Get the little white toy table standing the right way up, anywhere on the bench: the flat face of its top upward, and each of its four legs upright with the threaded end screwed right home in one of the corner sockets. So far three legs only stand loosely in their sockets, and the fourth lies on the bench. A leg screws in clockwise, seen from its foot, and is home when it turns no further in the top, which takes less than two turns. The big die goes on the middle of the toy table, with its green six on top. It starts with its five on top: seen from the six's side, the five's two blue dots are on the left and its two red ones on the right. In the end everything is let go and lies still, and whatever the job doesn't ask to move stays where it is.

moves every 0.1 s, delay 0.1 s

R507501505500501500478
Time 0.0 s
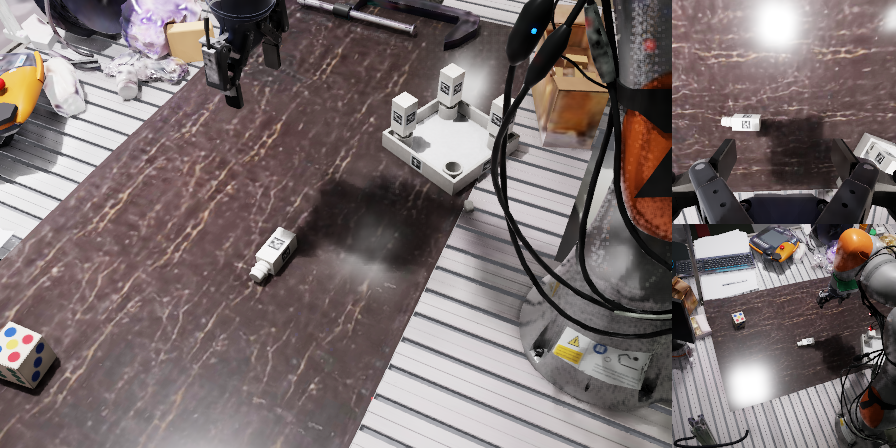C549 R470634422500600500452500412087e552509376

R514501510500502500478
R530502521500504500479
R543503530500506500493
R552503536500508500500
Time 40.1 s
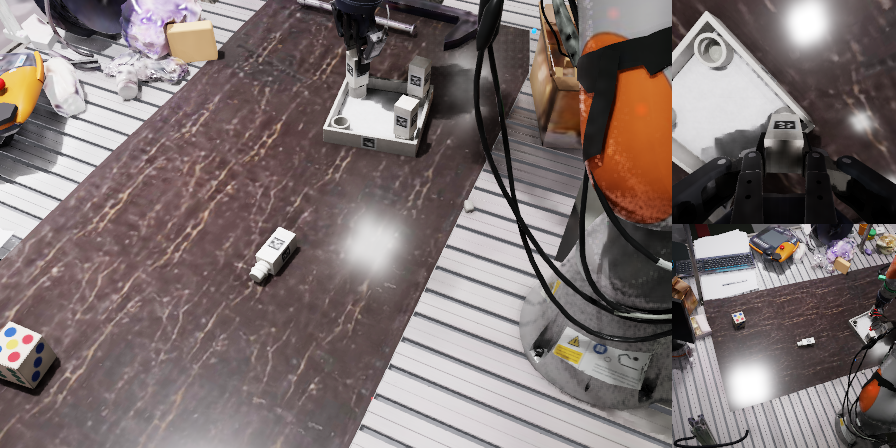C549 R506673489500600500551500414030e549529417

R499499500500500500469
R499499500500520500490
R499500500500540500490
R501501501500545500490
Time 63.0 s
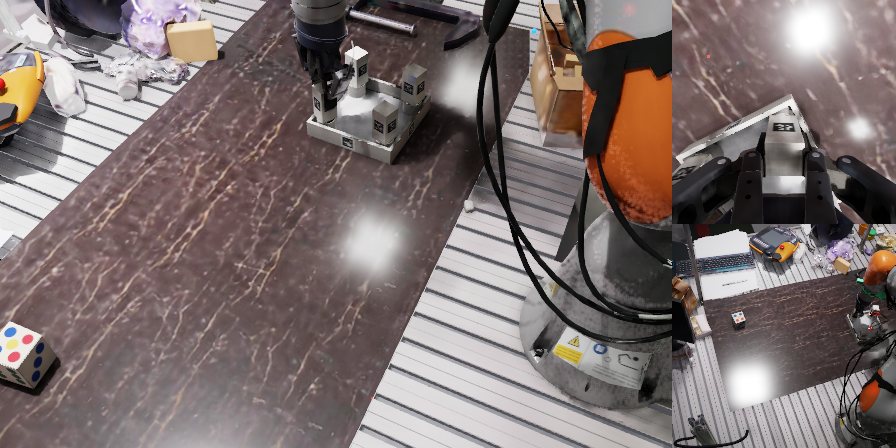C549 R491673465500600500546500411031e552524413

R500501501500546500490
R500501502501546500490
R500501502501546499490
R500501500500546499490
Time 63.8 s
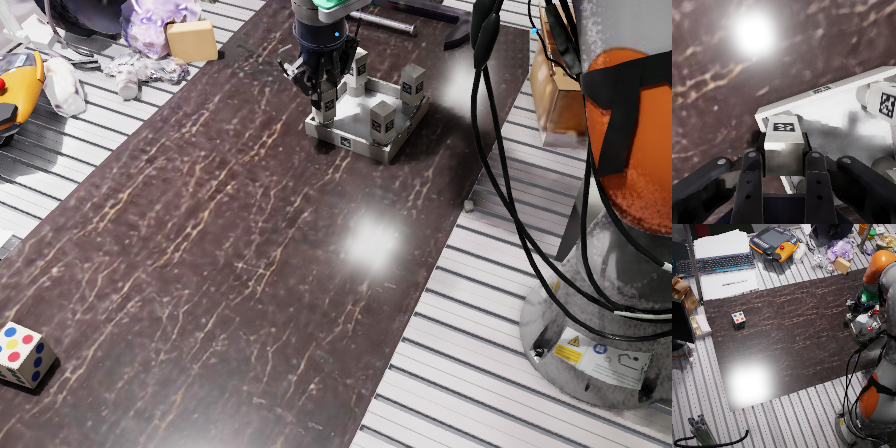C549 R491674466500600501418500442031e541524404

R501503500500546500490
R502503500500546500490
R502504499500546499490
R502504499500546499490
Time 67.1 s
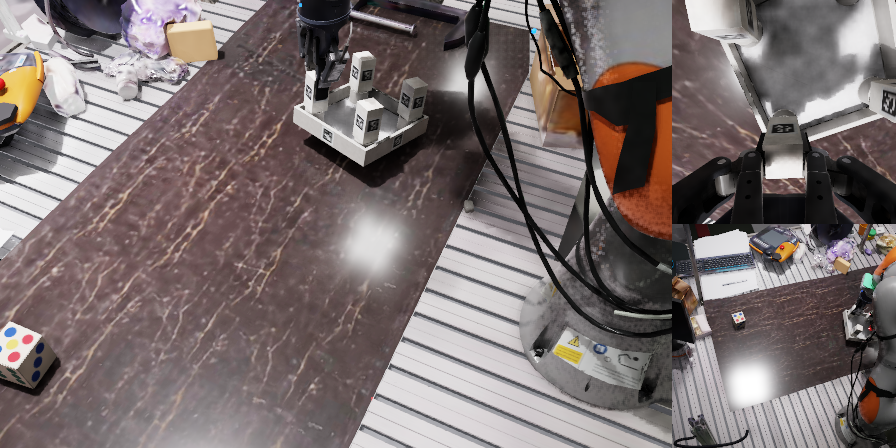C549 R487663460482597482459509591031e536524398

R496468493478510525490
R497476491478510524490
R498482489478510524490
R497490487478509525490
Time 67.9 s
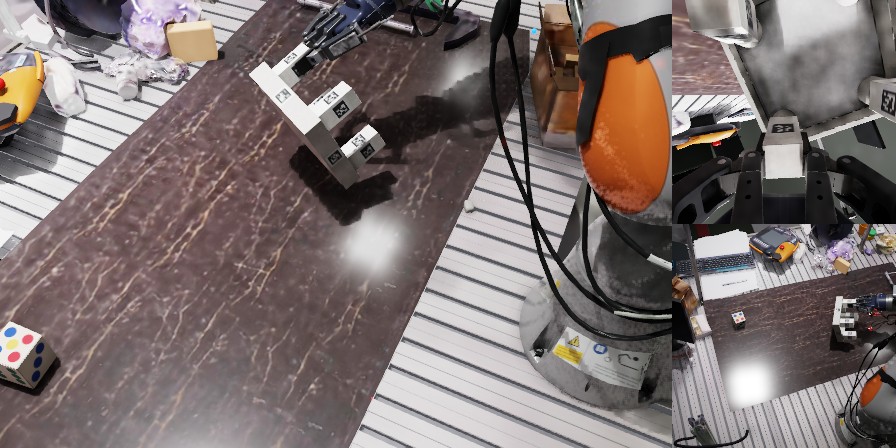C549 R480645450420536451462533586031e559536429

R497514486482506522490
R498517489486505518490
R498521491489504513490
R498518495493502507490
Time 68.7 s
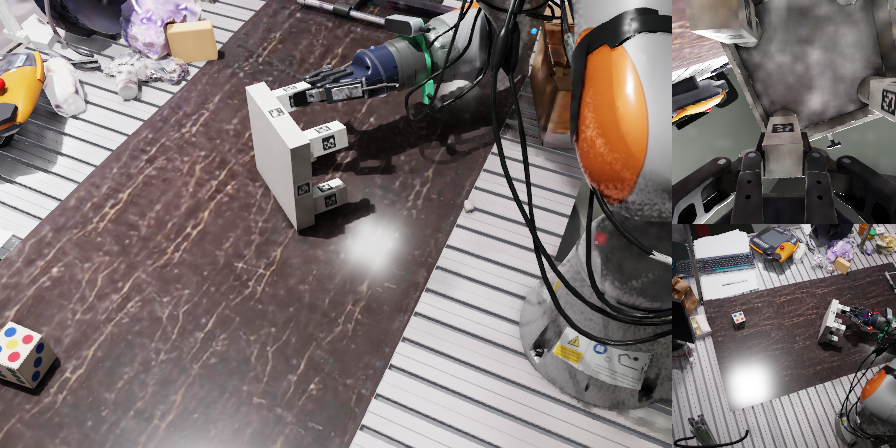C549 R478654444411496455458540581031e566564450

R500500500500500501531
R500499500500500500531
R500499500500500500526
R500500500500500500514
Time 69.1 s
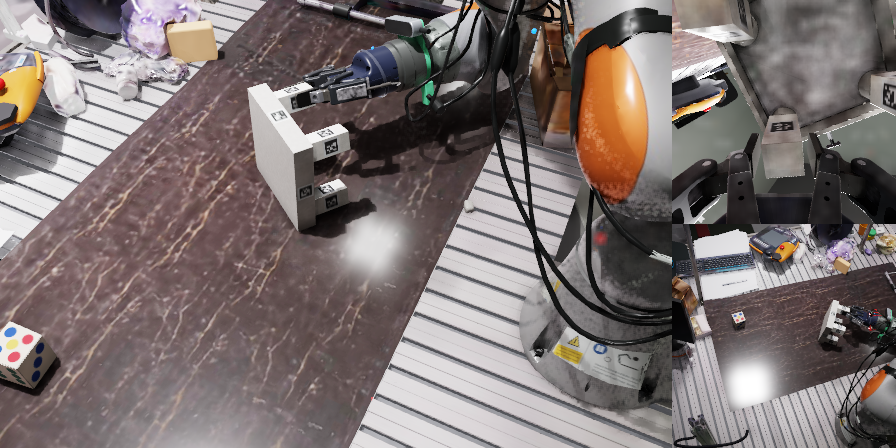C549 R478654444411496455457540581054e566565450

hold
hold
hold
R500501500502498497500
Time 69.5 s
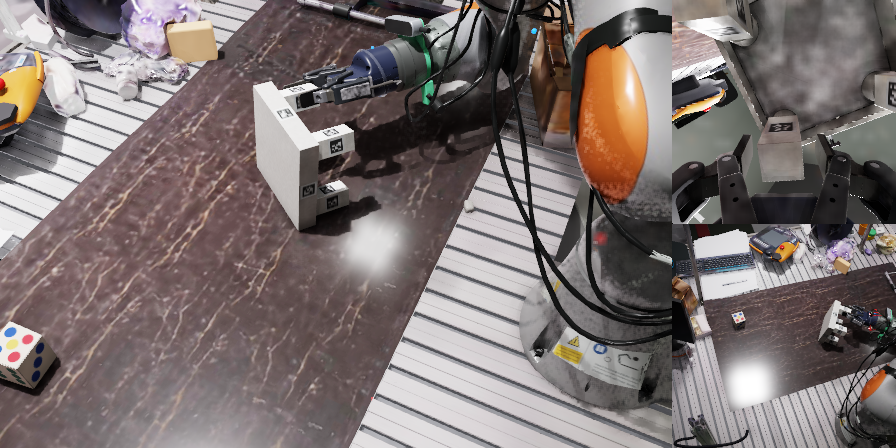C549 R478654444411496455457540581061e566564450

R500501500504497493500
R501500501509493485500
R502500500513490480500
R501497502516488478500
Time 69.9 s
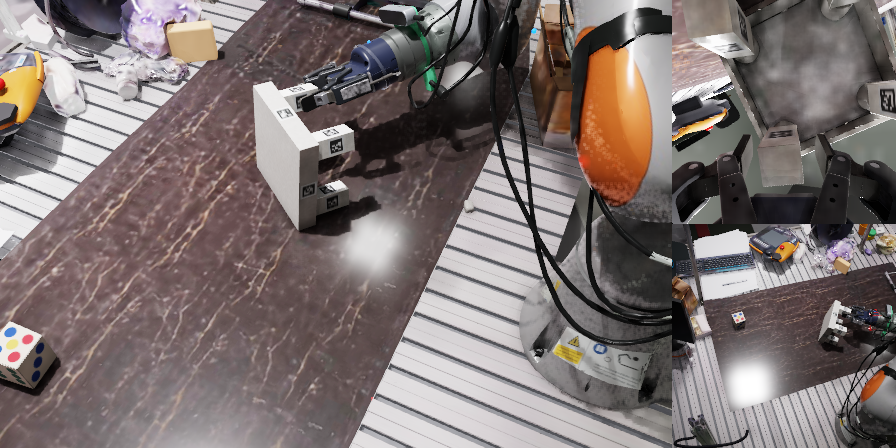C549 R479656444413508451458542581061e563558447

R501497503516487476500
R500496503517487476500
R499495503517487477500
R499495502517487477500
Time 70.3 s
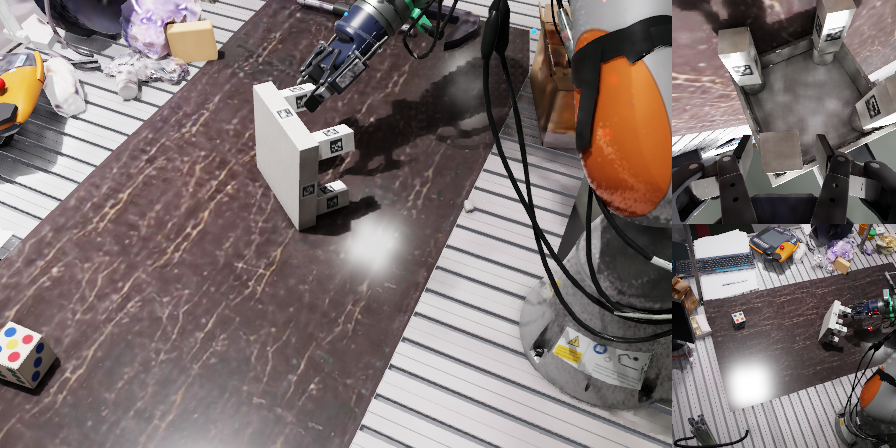C549 R481658444436551442459541582061e551540429

R498496502516487477500
R497496501516486477500
R497498502516486477500
R497497501516486477500
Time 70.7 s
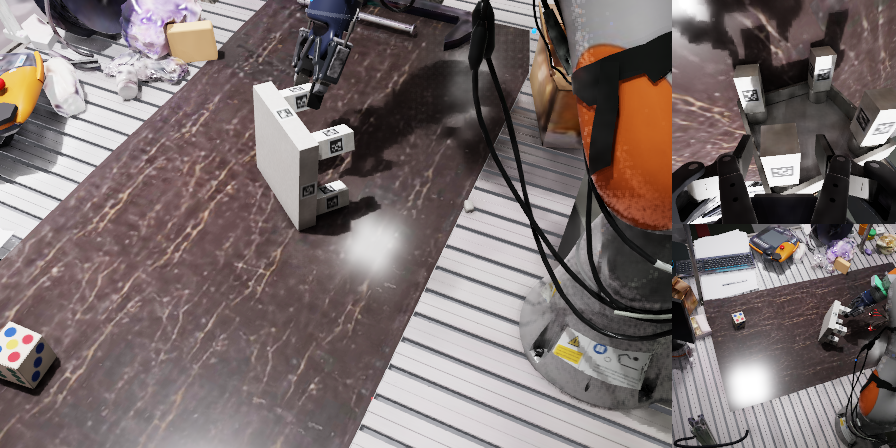C549 R483659445470580447458539582061e538532414

R498498500515486477500
R497498499514486477500
R497501500514487476500
R497502499514487477500
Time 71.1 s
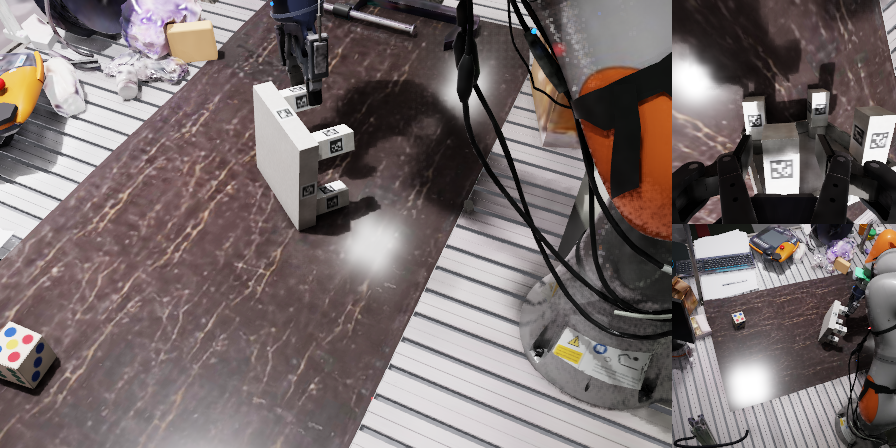C549 R485658446509593463457537583061e524533401

R498503498514487478500
R498503498510491484500
R497503498506494489500
R500501501503497495500
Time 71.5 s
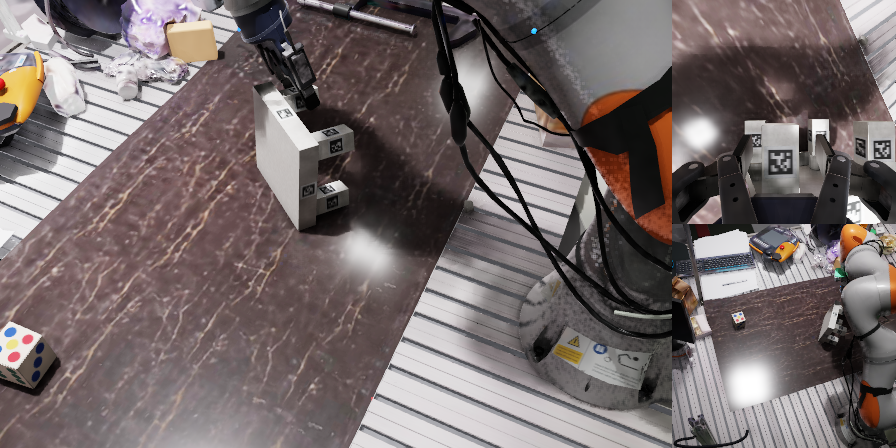C549 R485659445538590481455536582061e512540392

hold
hold
R501499502
R501499502
hold
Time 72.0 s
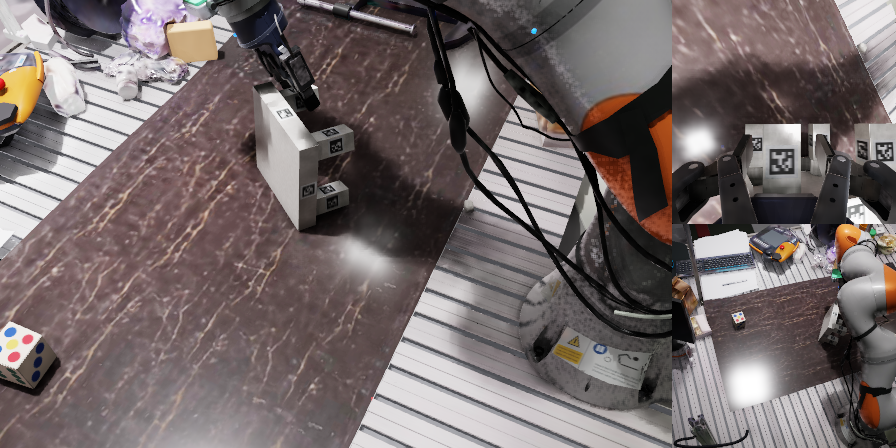C549 R485659446541590484455536582061e510542391

hold
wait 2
R499500499500500499483
R498499499500500499483
R498500499500500500460
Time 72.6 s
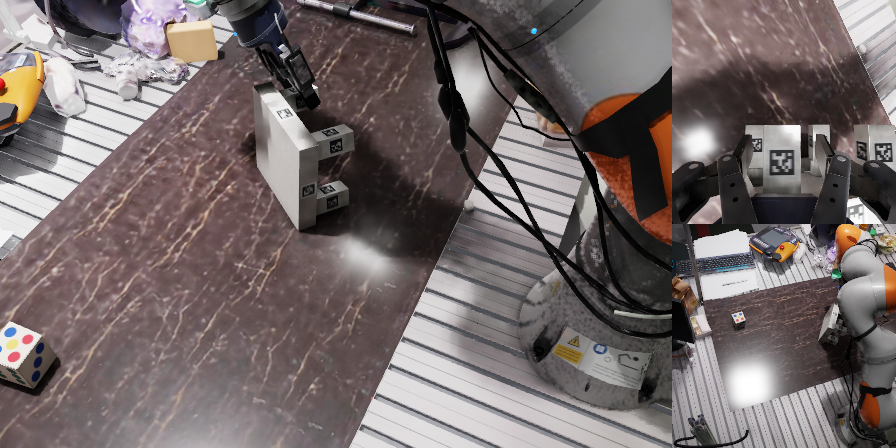C549 R485659446542589484455536582055e510542391

R499500499500500500460
R499500499500500500460
R499500499500500500468
R499500499500500500469
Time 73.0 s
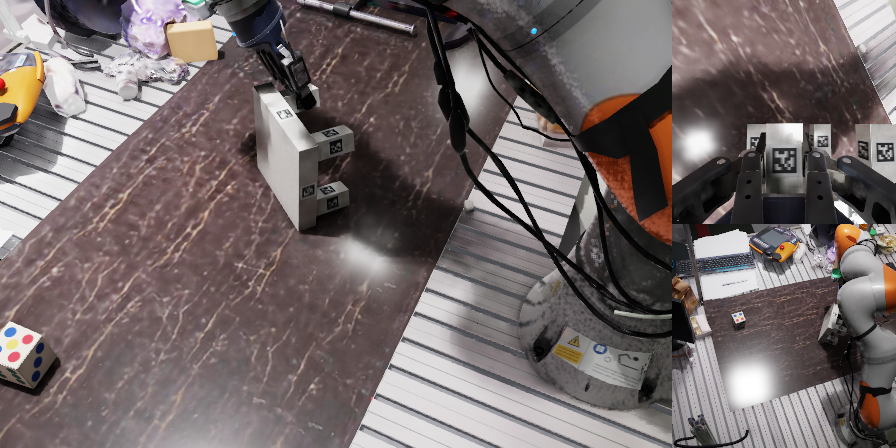C549 R484659446542589484455536582031e509542391

R500500499500500500469
R500496500
R500493500
R497490499497500506490
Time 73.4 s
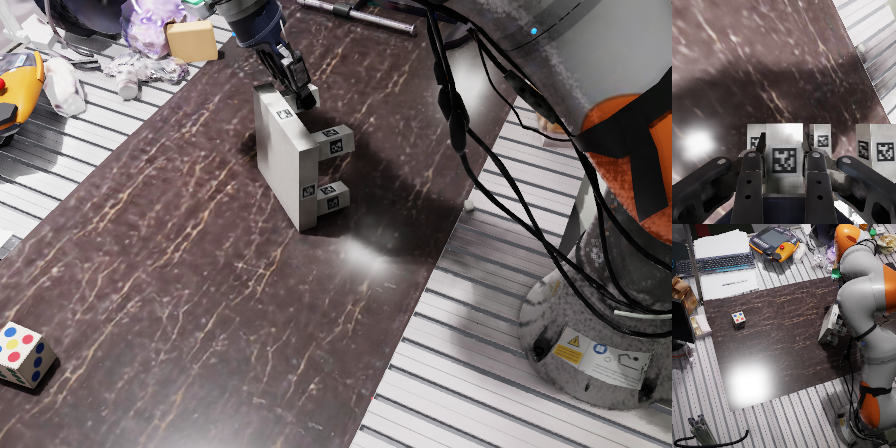C549 R484658445542589484455536582031e510541391

R495488499494500511490
R494492499490501520490
R492499497487501526490
R495503497485502528490
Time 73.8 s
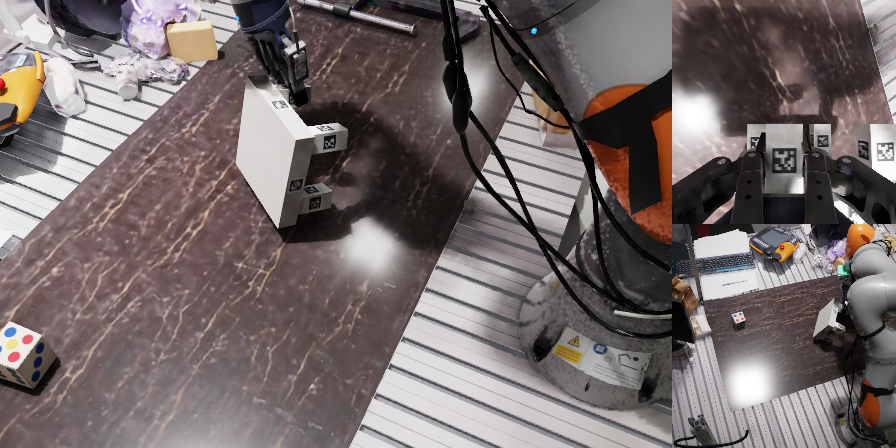C549 R481656444522594474446534577031e518535395

R495508497484502528490
R496513497485503527490
R496517497485503526490
R497520497485502525490
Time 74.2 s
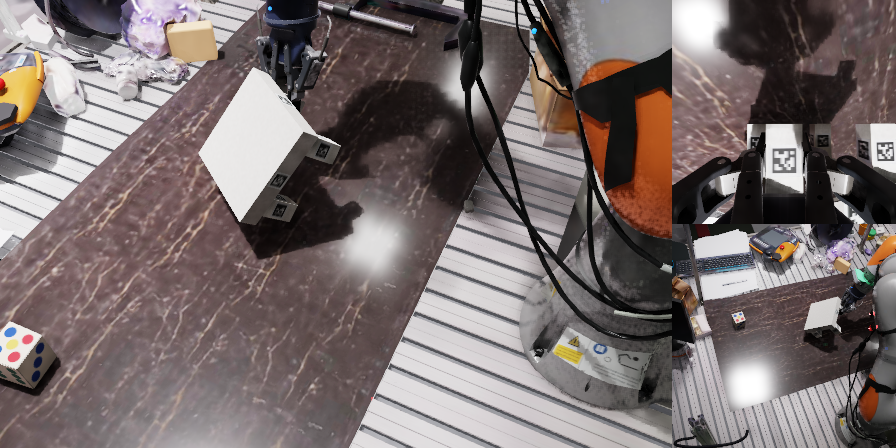C549 R476660442484588455433524570031e532531407

R498525497486502524490
R498528496486502522490
R497528496486502521490
R496529496486502521490
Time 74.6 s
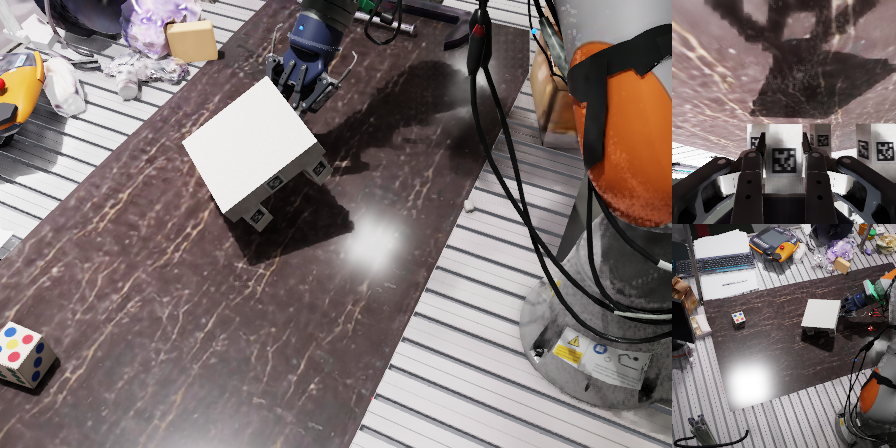C549 R473668440455567441427511567031e542541425

R496530496486501520490
R498530496489501516490
R498530497491501513490
R498523498494501507490
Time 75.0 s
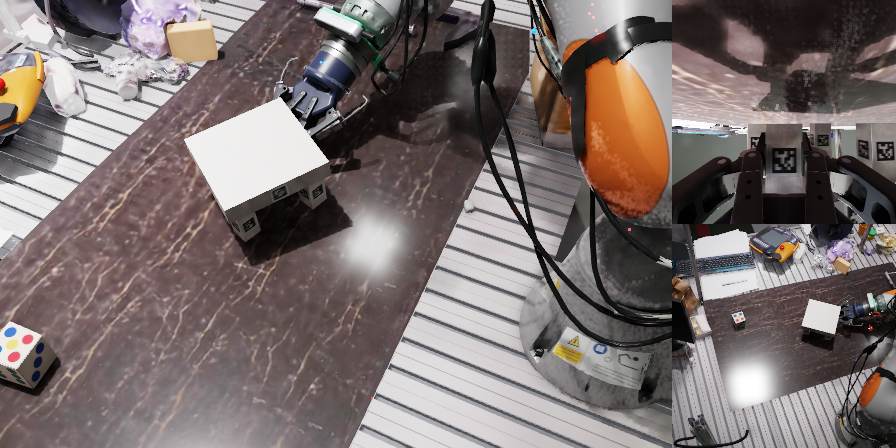C549 R471678439440543432425501566031e548559442

R499519499497501502490
R499510500
R499505501
R499501501500500501523
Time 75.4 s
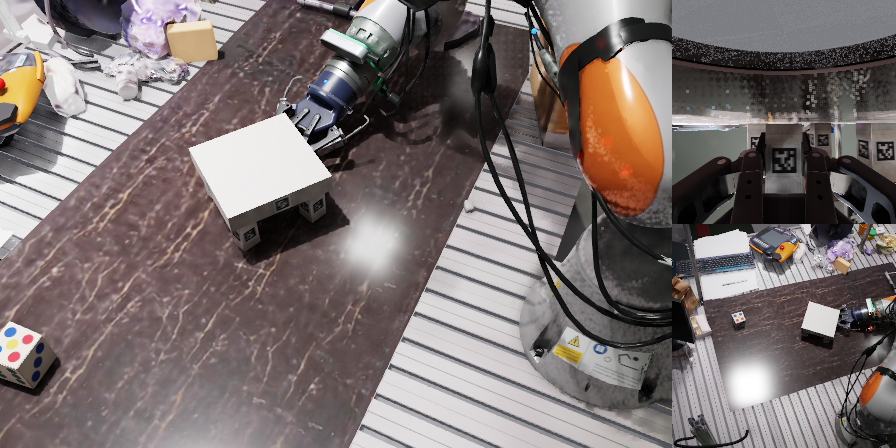C549 R471684438438538431426501567030e549568447

R499499501500500501523
R499499500500500501523
R499500500500500500518
R500500501500501500506
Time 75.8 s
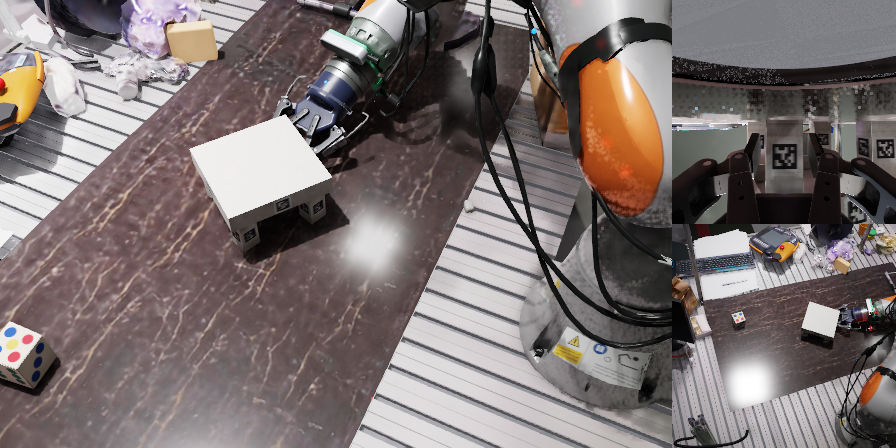C549 R471684438438538431425500567047e549569447

hold
hold
hold
hold
R506498507500500500534
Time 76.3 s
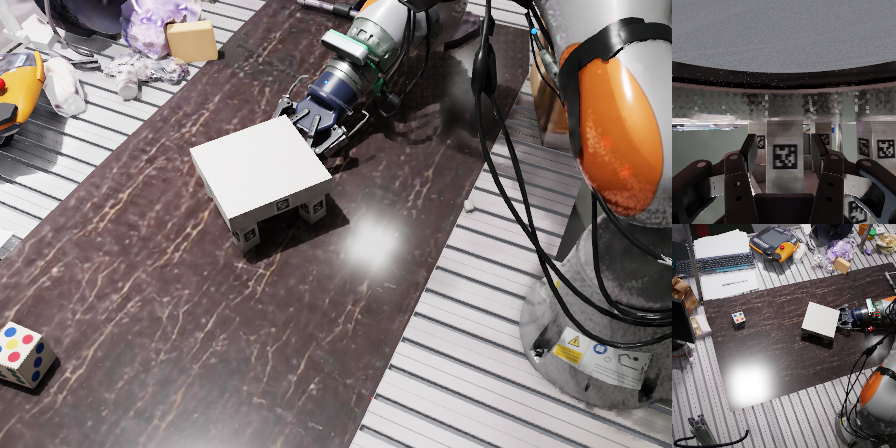C549 R471684439438538431426500567053e550569447

R512496513500500500534
R521485524502499499534
R526475530503499497522
R513459519507498495510
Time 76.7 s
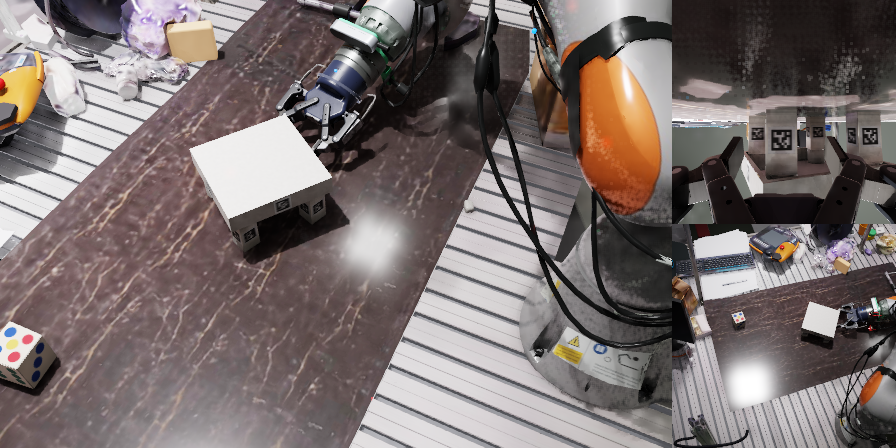C549 R476680444439538431425501566082e551566446

R500449503510497493500
R484446484511496493500
R476450475511495493500
R470456465511495492500
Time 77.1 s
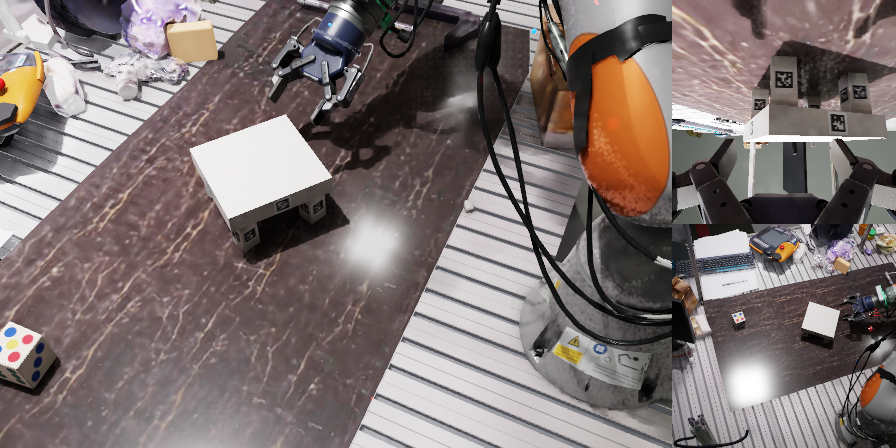C549 R475663443446552434423501564087e550547435

R467461462512495493500
R465466457511494494500
R464471456511494493500
R462476454511495493500
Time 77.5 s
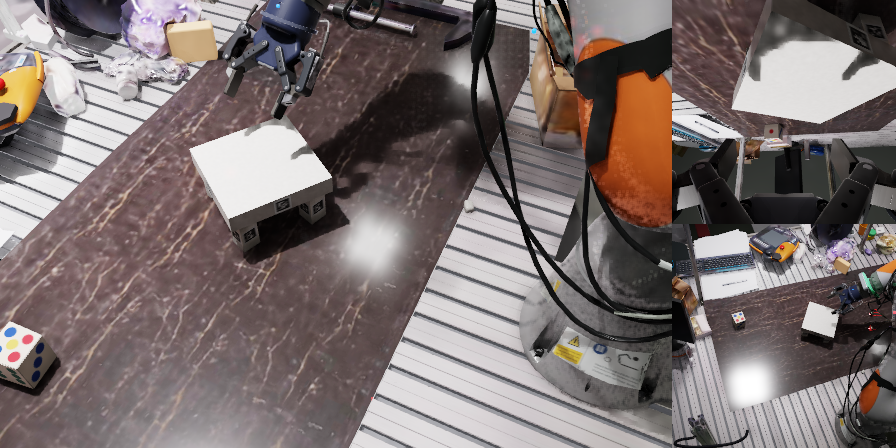C549 R462650429457567440420501560087e544530415

R461478453512494494500
R462482452512494494500
R460484451511494494500
R459486451511494495500
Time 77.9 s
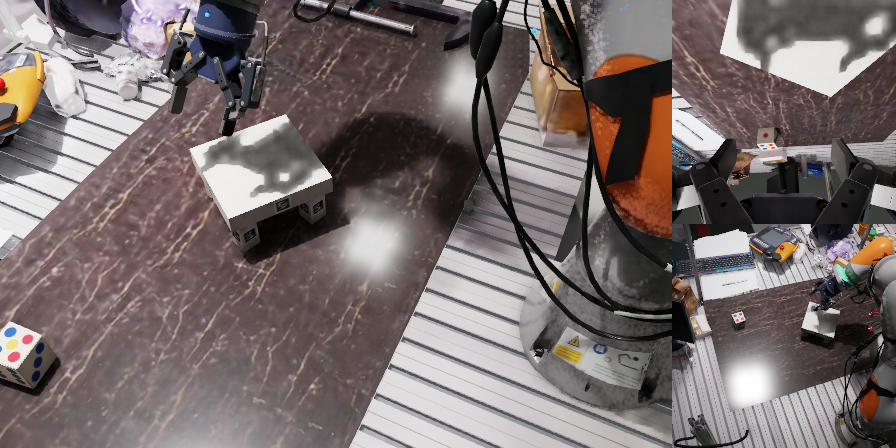C549 R449643414466579448417501556087e539522399

R458489452512494495500
R459492451512494495500
R458495450511494495500
R459500450511494495500
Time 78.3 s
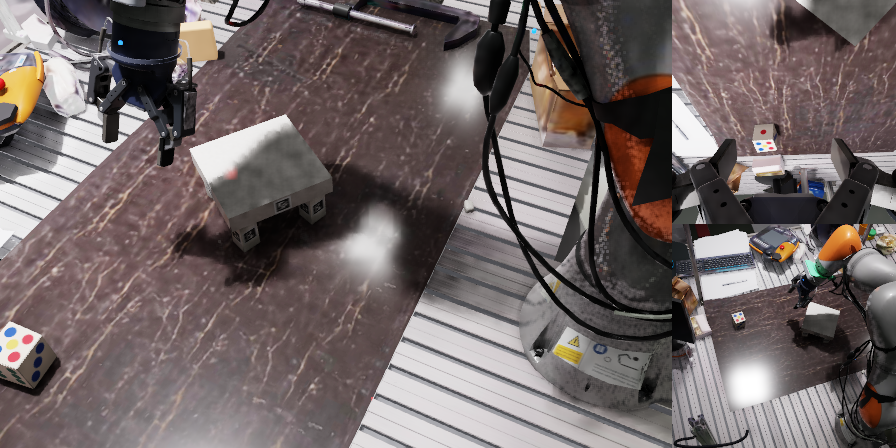C549 R431639393478590461414501551087e531521383

R459504450512494494500
R459508449512494494500
R458512449511494495500
R460519451511494495500
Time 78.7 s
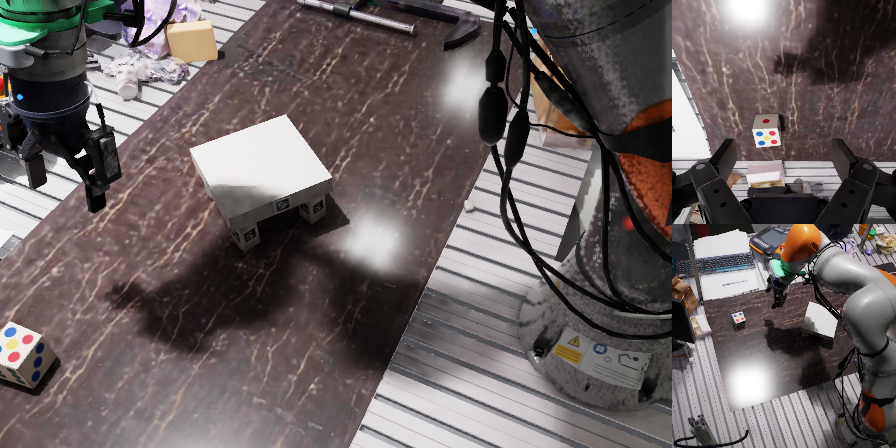C549 R416639378487596474411500546087e520526373

R461524452512494494500
R464533454512495494500
R465542456513495495500
R473553466513494494500
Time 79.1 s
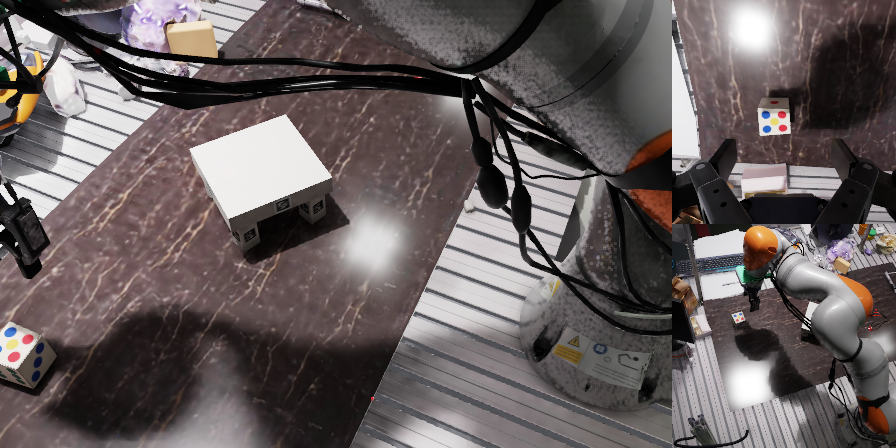C549 R399647358496600491408500540087e502544358

R478560472513494494500
R488552485510497496500
R495540491506497497500
R498518499503499498500
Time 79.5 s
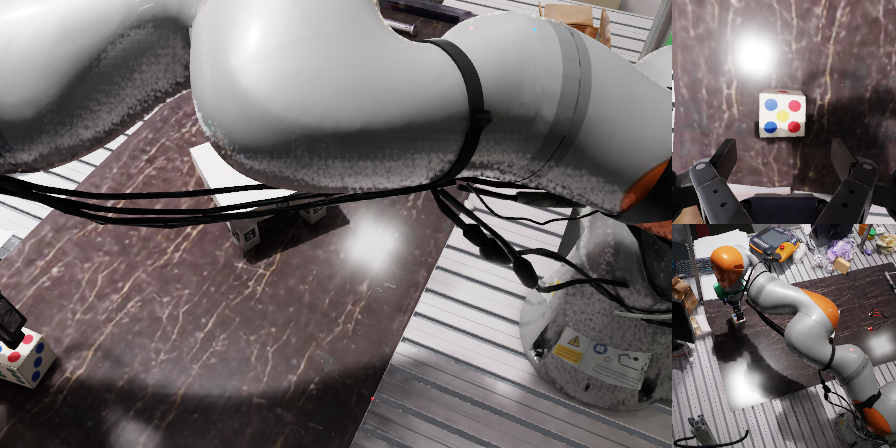C549 R392666349502600506406500535087e489567348

R499507501
R500502502
hold
hold
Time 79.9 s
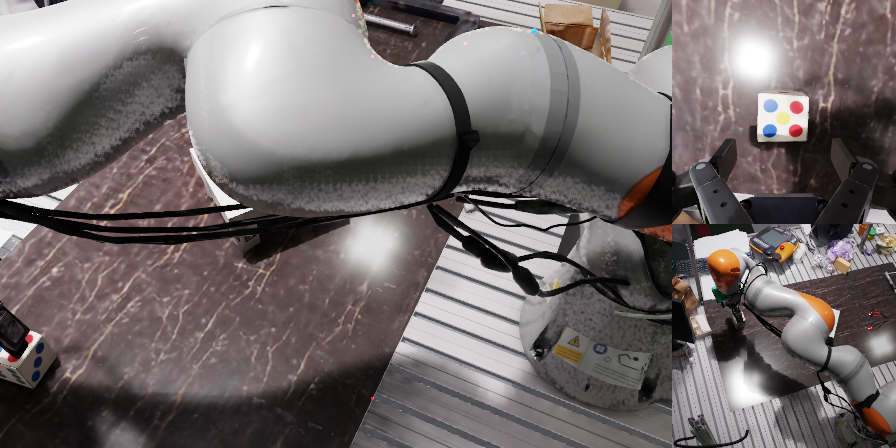C549 R391669348504600507406501534087e488572347

R500507502
R500513502
R502523503
R502529503
R503526502500500500490
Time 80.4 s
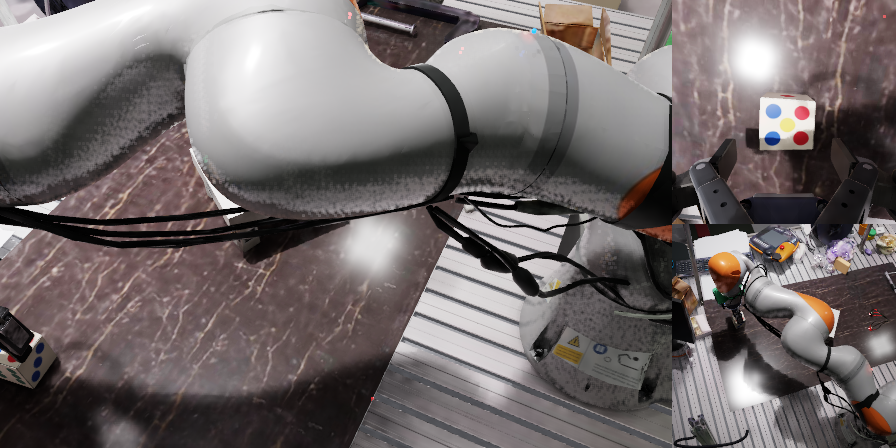C549 R390674349503600508406500534087e487573347

R503520501500500500490
R503508500500500499460
R500502499500499500460
R500501499500500500460
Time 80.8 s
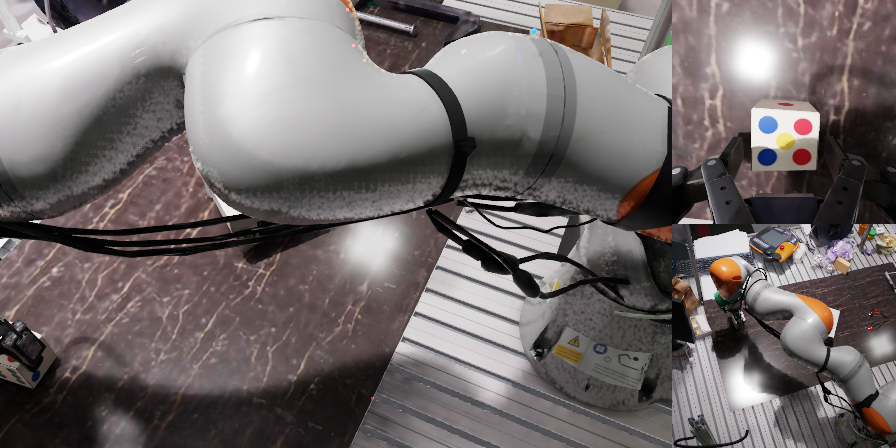C549 R391680350503600508406500534070e487574347

R501500500500500500460
R500500500500500500460
R500500499500500500460
R500500499500500500460
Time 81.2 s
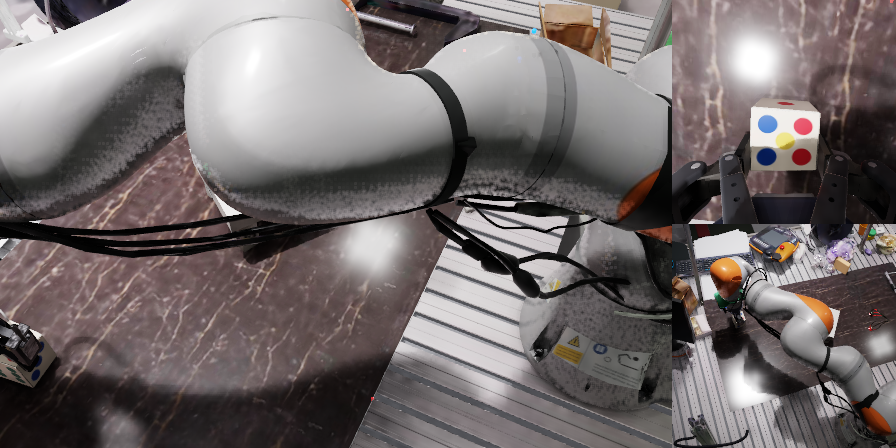C549 R391681350503600508406500534059e487574347

R501494500
R501488501499500500490
R506475506495501502490
R510466511491502503490
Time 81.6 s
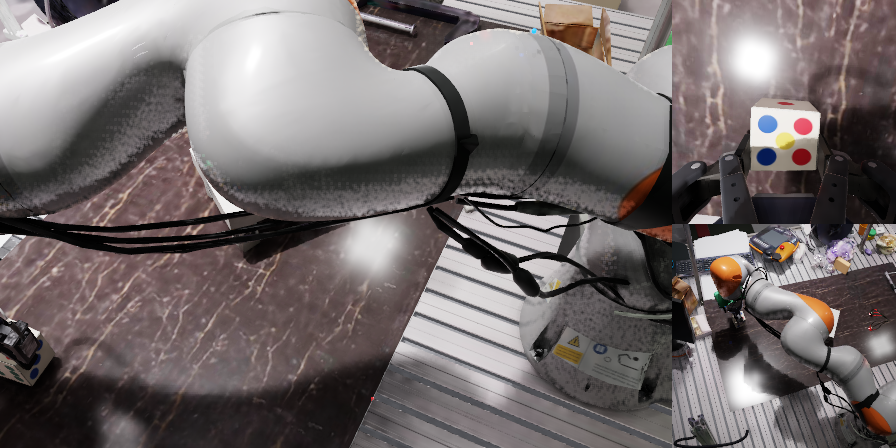C549 R392678350503600507406500534059e489570348

R518460521487503505490
R522462526484503507490
R531467533483505506490
R531470535483505507490
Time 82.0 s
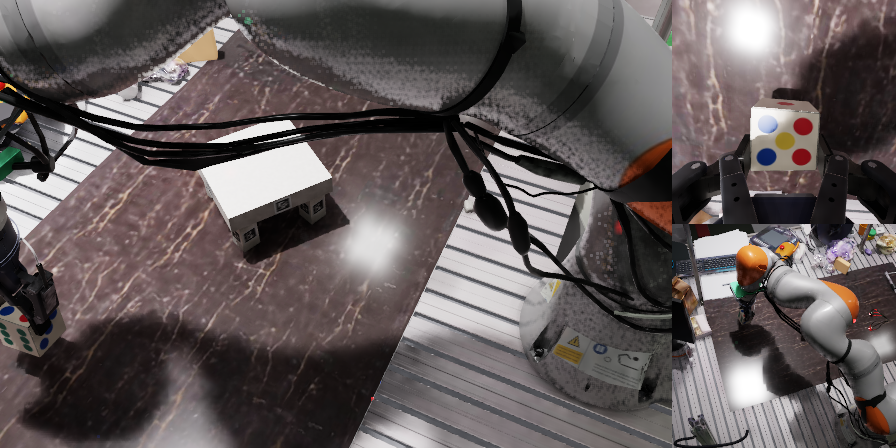C549 R400667356496599487407501536059e499549359

R533475536483505507490
R534477536484505507490
R534480537484505507490
R534481537483505507490
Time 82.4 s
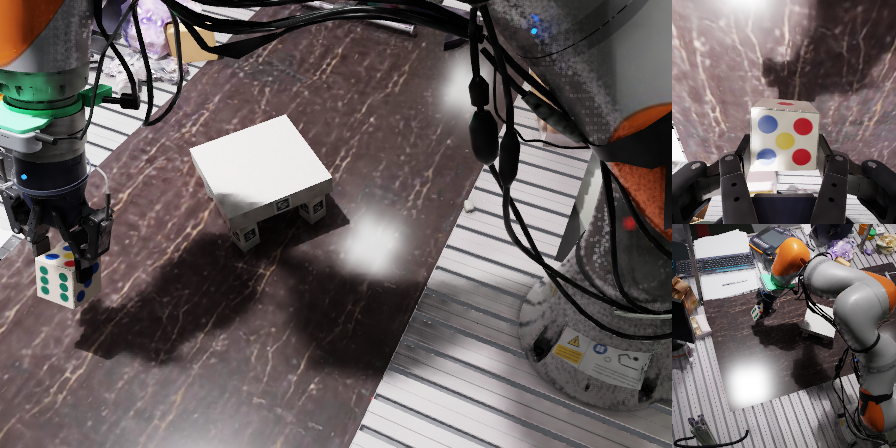C549 R412658368485592464408500540059e513533377

R534484540483505507490
R535485540483505507490
R536487539483505508490
R537488540483505508490
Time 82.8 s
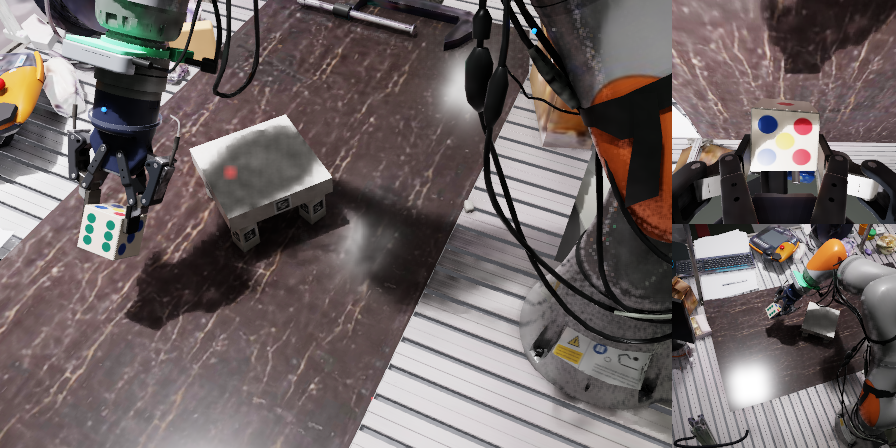C549 R426652382473578444410499543059e526529395

R538490540483506508490
R537492541482506508490
R539494540482505508490
R539496541482505508490
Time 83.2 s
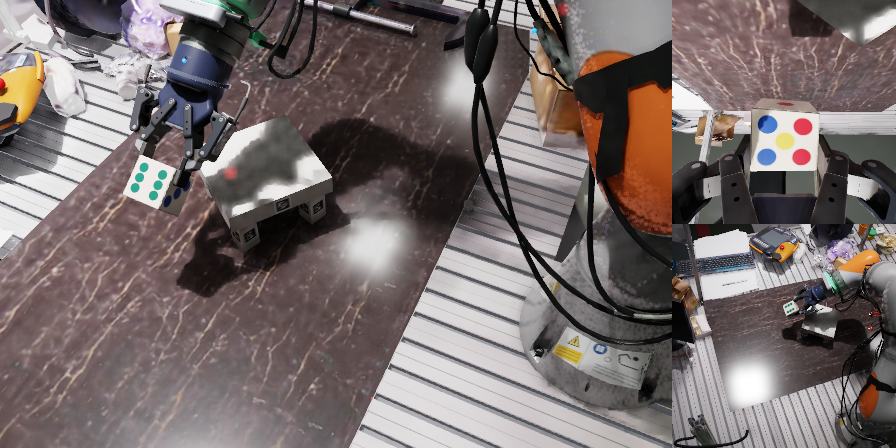C549 R440646396460558429412498548059e537531412

R539498541481505509490
R538500542481505509490
R537506542482505509490
R536510540483505510490
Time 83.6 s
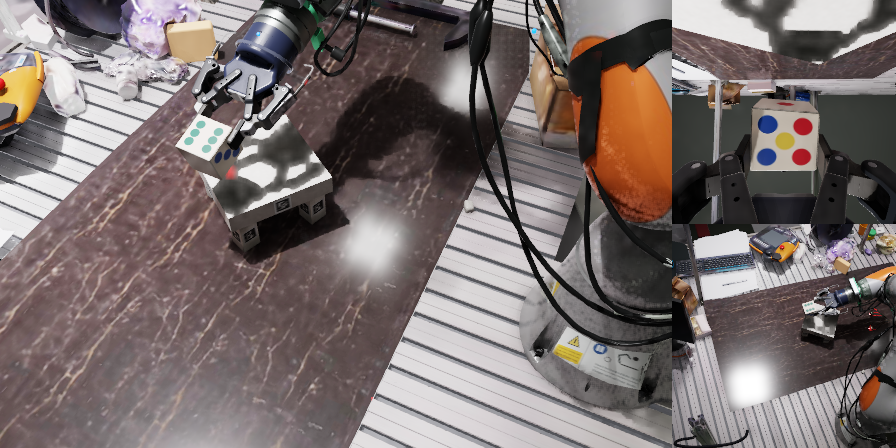C549 R454643409451535420415499552059e546541429

R528519531485504508490
R521526523488503506490
R511523511493502504490
R505519505496502502490
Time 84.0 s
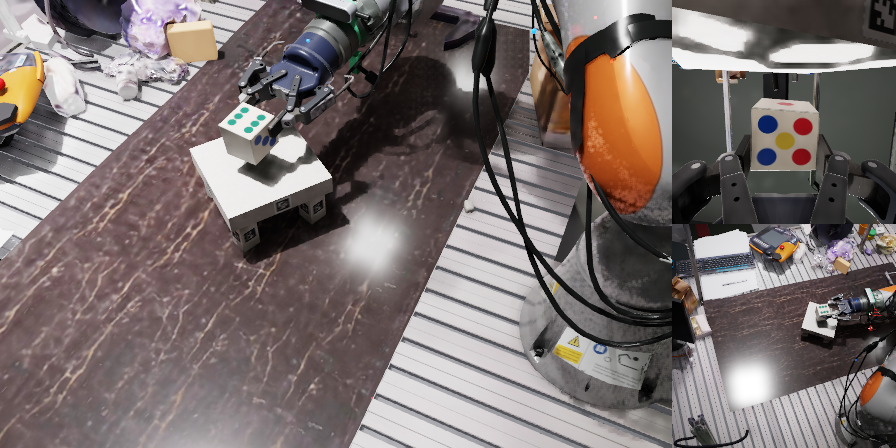C549 R467650422444511418417500556059e553561445

R501509502
R500503501
hold
hold
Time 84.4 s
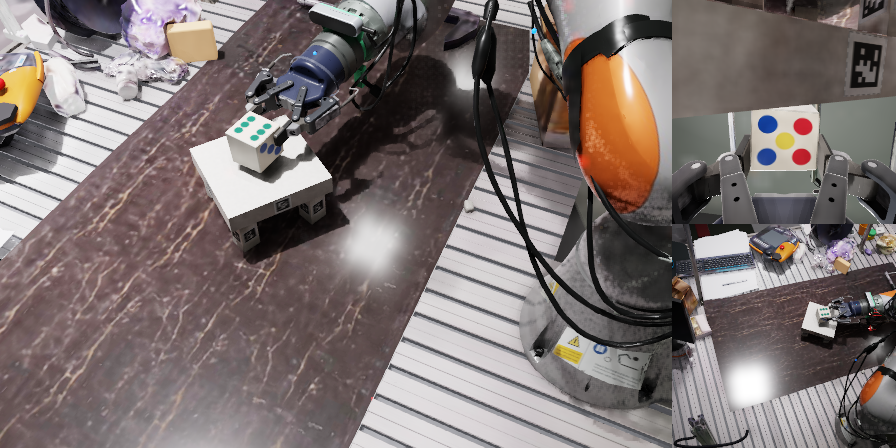C549 R467654423443509418418500557059e554566447

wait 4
R500501500
R500502500
R500504500
R500506500
R500506500
R500505499
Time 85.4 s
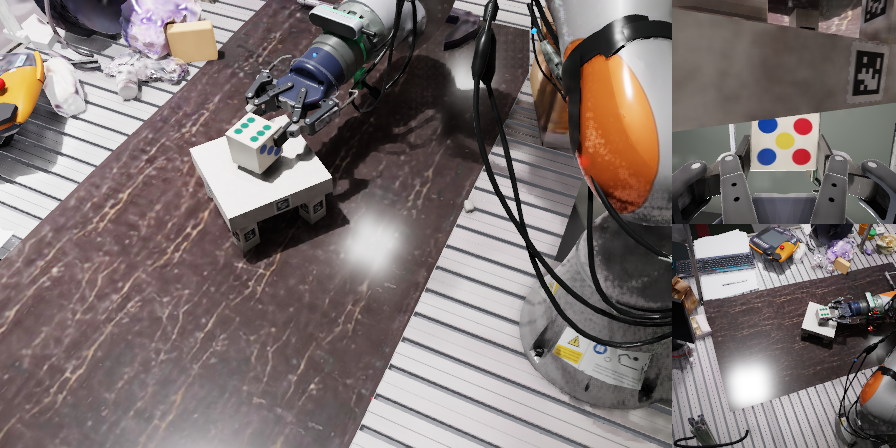C549 R467655423443508418418500557059e554567448

R500504499500500499523
R500502500500499499523
R500501500500499500523
R500502499501500500519
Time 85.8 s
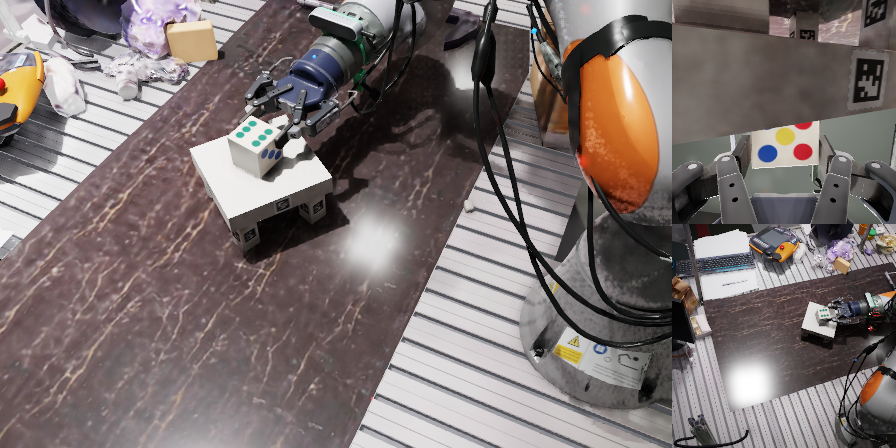C549 R467655423443508418418500557063e553568448

R501502498500500499507
hold
hold
hold
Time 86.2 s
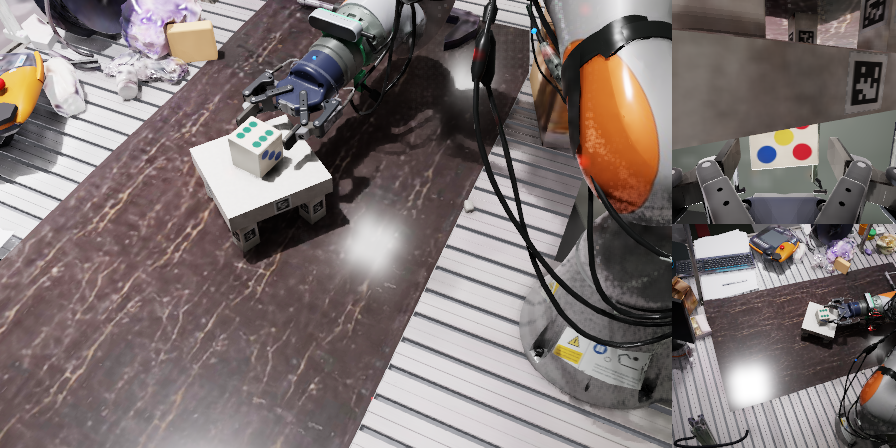C549 R467656423443508418418500557082e553568448

hold
R503500505
R505499509
R511497518
R517496525
R518486527
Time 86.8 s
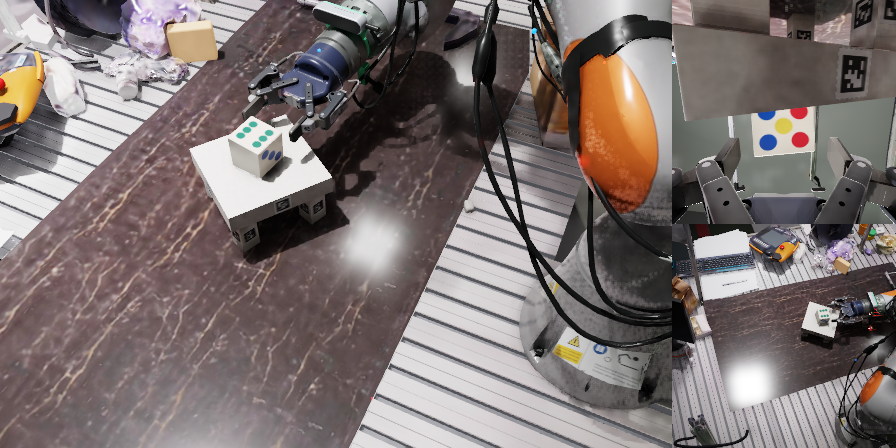C549 R470654427444508418417500556082e555568449

R516475525
R511474518
R507480513e518490500
R503490506e514496502
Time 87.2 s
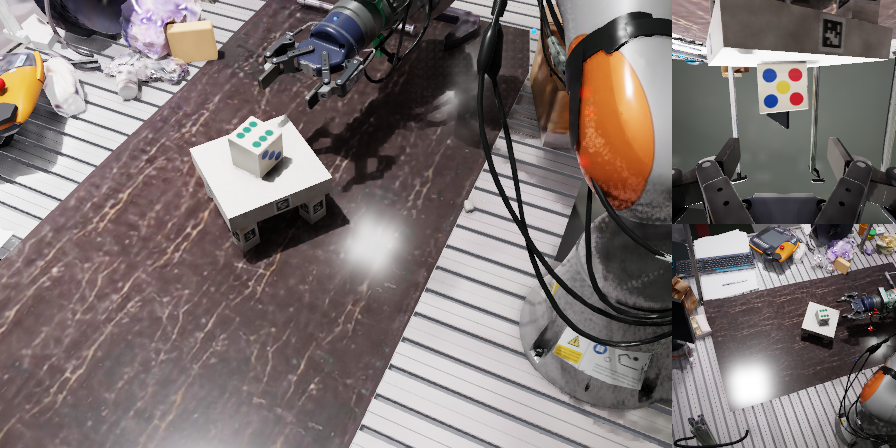C549 R476646435444509418417501556082e559566449

R500494504
hold
hold
hold
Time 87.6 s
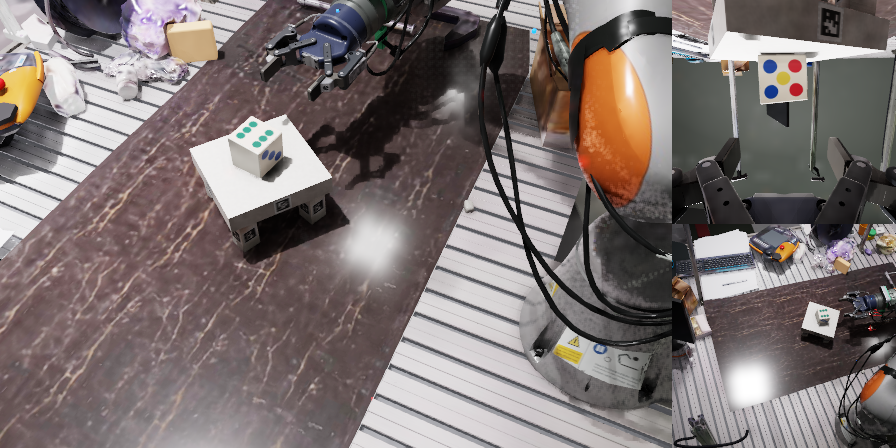C549 R476644436444509418418500557082e562565449

hold
hold
hold
hold
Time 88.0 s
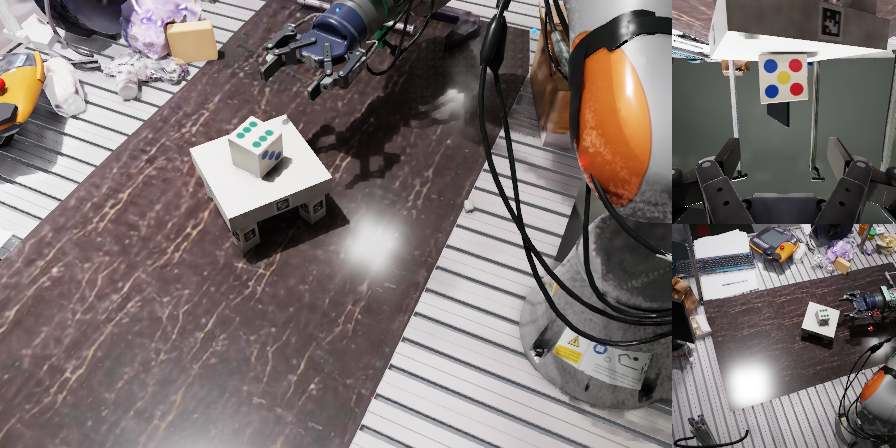C549 R476644436443509418418500557082e562565449

hold
hold
hold
hold
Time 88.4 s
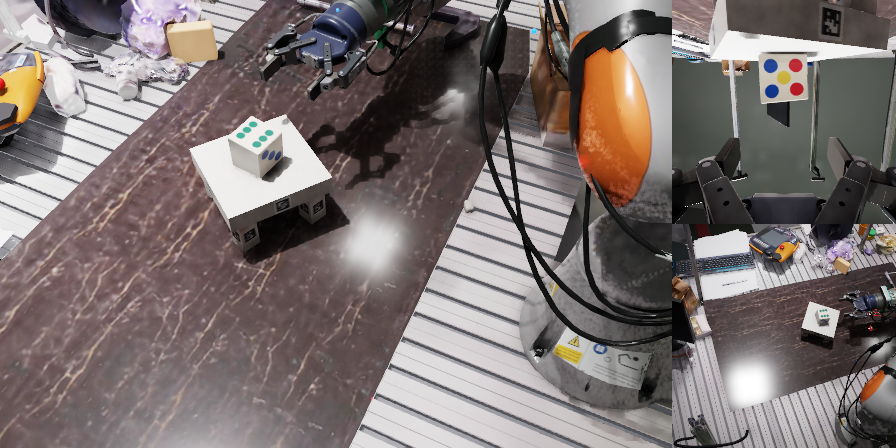C549 R476644436443509418418500557082e562565449

hold
hold
hold
